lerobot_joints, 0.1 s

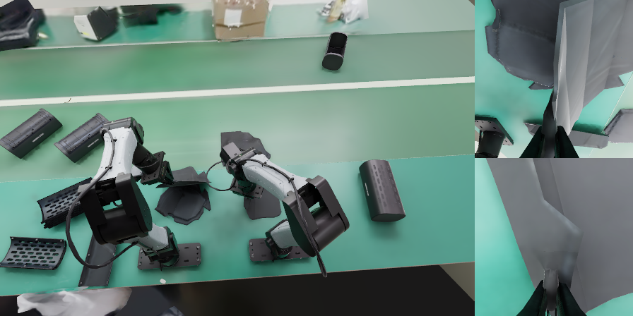R joints 31 77 44 -57 7 53, 183 -92 55, 8 -9 -99, -38 -92 6, 9. L joints 13 86 67 -84 21 -74, 210 167 135, -12 -39 -91, 99 -4 -11, 9. Camera -155 -34 854, 52 -3 -85, -6 -100 0
{"right_j1.pos": 30.9, "right_j2.pos": 76.5, "right_j3.pos": 44.3, "right_j4.pos": -56.8, "right_j5.pos": 6.7, "right_j6.pos": 52.9, "right_grip.pos": 9, "left_j1.pos": 12.8, "left_j2.pos": 85.6, "left_j3.pos": 67.3, "left_j4.pos": -84.0, "left_j5.pos": 20.6, "left_j6.pos": -73.8, "left_grip.pos": 9}

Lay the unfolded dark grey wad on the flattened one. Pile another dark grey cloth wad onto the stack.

{"right_j1.pos": 30.9, "right_j2.pos": 76.5, "right_j3.pos": 44.3, "right_j4.pos": -56.8, "right_j5.pos": 6.7, "right_j6.pos": 52.9, "right_grip.pos": 0, "left_j1.pos": 13.4, "left_j2.pos": 82.3, "left_j3.pos": 57.7, "left_j4.pos": -80.5, "left_j5.pos": 17.6, "left_j6.pos": -71.1, "left_grip.pos": 0}
